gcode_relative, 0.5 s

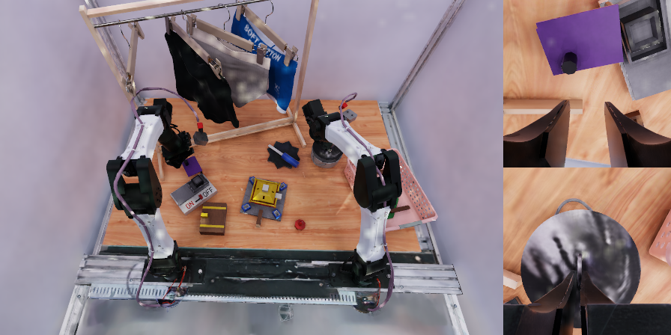R 457 -237 99, 45 -53 -72, -76 -65 1, 4. L 358 321 115, 6 -27 -96, -94 -33 3, 33. Camera -165 40 956, 51 2 -86, 2 -100 -1

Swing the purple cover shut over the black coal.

T1 G91 G1 X0.0 Y0.3 Z-0.2 A0.0 B0.0 C0.0 S0.0
T2 G91 G1 X5.9 Y0.3 Z-5.5 A0.1 B-0.2 C-1.7 S32.1
